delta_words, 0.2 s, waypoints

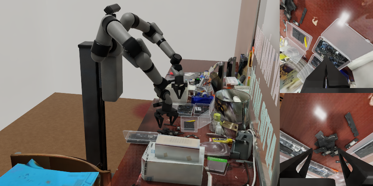R 144 777 1610, -3 100 -2, 86 4 52, 75. L 253 725 1905, 2 93 -38, -35 36 87, 0. Base. Camera 824, 0 34 94, 100 0 0

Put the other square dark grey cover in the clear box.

R left 6 down 13 near 1 cw 1 open 1 L right 0 tipaway 0 B500500500
